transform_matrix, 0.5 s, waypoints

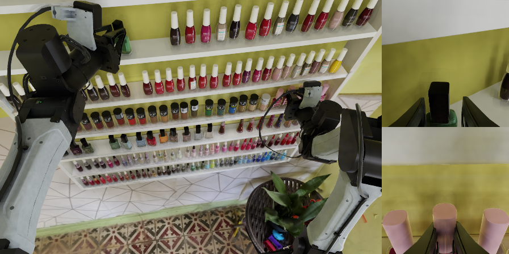R 477 -376 69, 99 2 -10, 2 -100 1, 16. L 469 134 358, 86 -50 -1, -50 -86 0, 33. Camera -28 40 677, 57 -9 -82, -15 -99 0
right matrix: 0.101 0.018 0.995 0.477 0.011 -1.000 0.017 -0.376 0.995 0.009 -0.101 0.069; gripper: 0.016
left matrix: 0.005 -0.503 0.864 0.469 -0.002 -0.864 -0.503 0.134 1.000 0.001 -0.006 0.358; gripper: 0.033

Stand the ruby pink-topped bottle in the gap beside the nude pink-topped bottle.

right matrix: 0.100 -0.004 0.995 0.477 -0.002 -1.000 -0.003 -0.380 0.995 -0.002 -0.100 0.063; gripper: 0.010
left matrix: -0.004 -0.495 0.869 0.482 -0.002 -0.869 -0.495 0.130 1.000 -0.004 0.002 0.356; gripper: 0.031
